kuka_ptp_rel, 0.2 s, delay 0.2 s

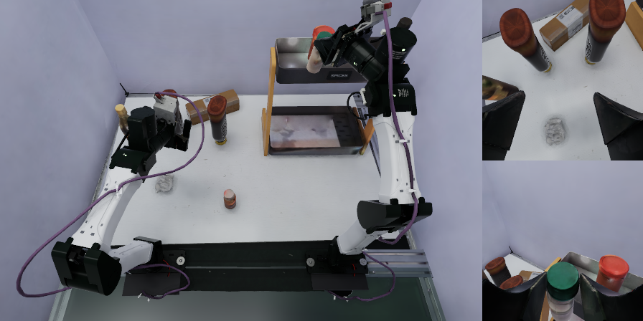R joints 3 94 122 -24 -28 3, 451 -194 527, 85 51 9, 52 -86 -1, 41. L joints -12 66 62 -21 3 10, 363 234 264, 89 -21 -40, -29 -95 -13, 95. Camera -161 19 949, 51 0 -86, 0 -100 0

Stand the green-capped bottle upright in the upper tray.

R: PTP_REL {A1 0.99, A2 6.09, A3 6.50, A4 -0.36, A5 1.04, A6 -0.30}
R: GRIP(0.0)
